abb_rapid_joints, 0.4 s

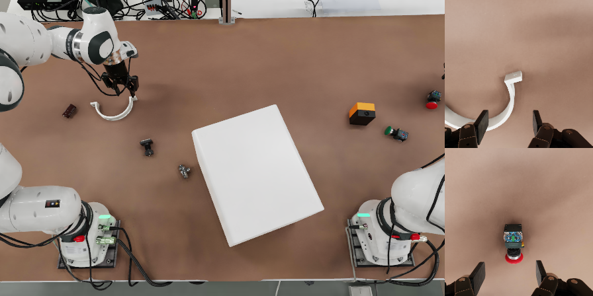R joints -24 49 -15 -71 9 97 -10, 531 -894 114, -33 16 -93, -48 -88 2, 68. L joints 3 23 -14 -119 6 126 -6, 505 437 87, -25 4 -97, -15 -99 0, 60. Camera -90 22 1040, 35 1 -94, -1 -100 -2
T_ROB_R: MoveAbsJ [-23.9,49.0,-15.1,-70.7,8.5,97.0,-9.6], vmax, fine, tool0;
T_ROB_R: g_MoveTo 67.8;
T_ROB_L: MoveAbsJ [2.9,22.8,-13.6,-119.0,6.4,126.5,-6.4], vmax, fine, tool0;
T_ROB_L: g_MoveTo 60.0;

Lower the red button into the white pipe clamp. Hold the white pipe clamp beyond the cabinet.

T_ROB_R: MoveAbsJ [-25.9,53.4,-14.5,-64.0,9.8,93.8,-9.5], vmax, fine, tool0;
T_ROB_R: g_MoveTo 68.1;
T_ROB_L: g_MoveTo 60.2;
